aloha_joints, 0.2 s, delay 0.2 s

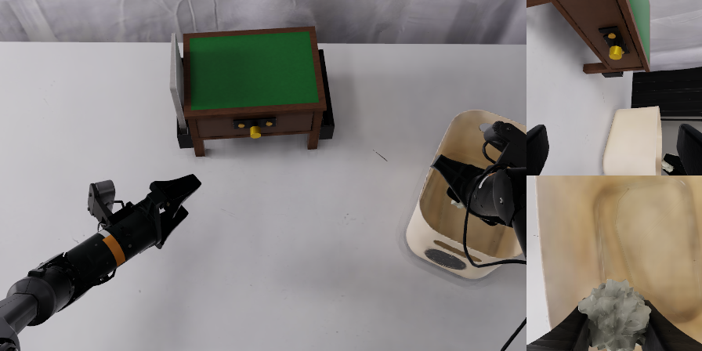R joints -6 89 -66 -3 50 39, 363 -296 177, 40 -4 -91, -55 -81 -21, 32. L joints -6 94 -30 52 -53 -107, 358 137 159, 69 -66 -29, 10 -31 95, 90. Camera -9 8 972, 45 1 -89, 2 -100 0
[-0.097, 1.636, -0.516, 0.912, -0.932, -1.874, 0.90, -0.106, 1.548, -1.153, -0.050, 0.871, 0.680, 0.32]

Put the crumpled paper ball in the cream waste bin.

[-0.097, 1.636, -0.516, 0.912, -0.932, -1.874, 0.91, -0.110, 1.590, -1.108, -0.061, 0.776, 0.697, 0.00]
